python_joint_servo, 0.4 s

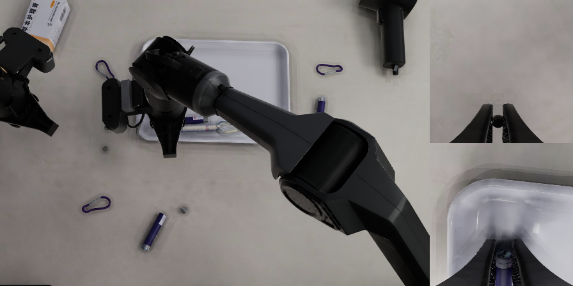R joints 50 142 -115 -2 68 -44, 323 80 17, 3 3 -100, 100 9 3, 12. L joints 2 102 -54 -8 43 40, 314 295 66, 11 -9 -99, -55 -84 1, 7. Camera -6 11 856, 33 -1 -94, 1 -100 1
right.servo_j([0.867, 2.477, -2.001, -0.039, 1.181, -0.762])
right.gripper.move(0.012)
left.servo_j([0.032, 1.777, -0.938, -0.136, 0.745, 0.702])
left.gripper.move(0.007)

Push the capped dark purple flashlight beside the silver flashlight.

right.servo_j([0.835, 2.479, -2.014, -0.040, 1.181, -0.767])
right.gripper.move(0.007)
left.gripper.move(0.002)
